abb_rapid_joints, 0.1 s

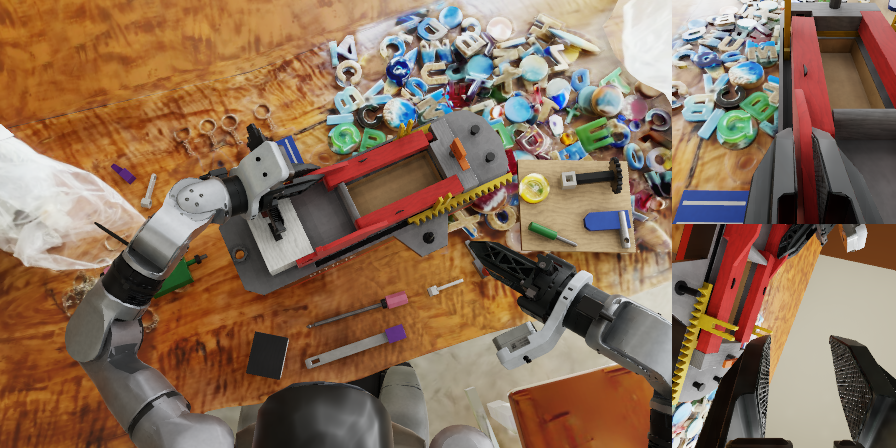R joints -68 -123 54 -3 24 -64 26, 235 -155 220, 53 74 -42, 13 42 90, 32. L joints -66 59 -34 -2 -61 42 -33, 355 33 107, 40 -82 -41, -90 -44 0, 6. Camera 117 -2 846, 23 1 -97, 4 -100 0
T_ROB_R: MoveAbsJ [-68.3,-123.0,53.9,-3.4,24.5,-63.6,25.6], vmax, fine, tool0;
T_ROB_R: g_MoveTo 31.5;
T_ROB_L: MoveAbsJ [-66.2,58.6,-33.6,-2.2,-61.5,42.4,-33.5], vmax, fine, tool0;
T_ROB_L: g_MoveTo 6.4;

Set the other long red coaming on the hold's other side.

T_ROB_R: g_MoveTo 32.1;
T_ROB_L: MoveAbsJ [-67.2,56.7,-34.2,-1.7,-61.1,42.8,-31.9], vmax, fine, tool0;
T_ROB_L: g_MoveTo 0.0;
